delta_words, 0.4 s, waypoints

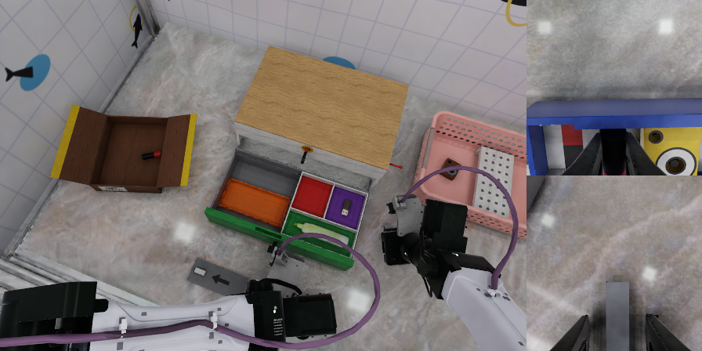R 280 738 161, -6 91 42, 99 1 12, 33. L 19 717 32, 8 97 21, 93 0 -36, 13. Camera 753, 0 92 38, 100 0 0

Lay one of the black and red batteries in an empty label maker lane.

R right 0 tipaway 0 close 32 L left 4 down 4 near 1 tipleft 1 open 15
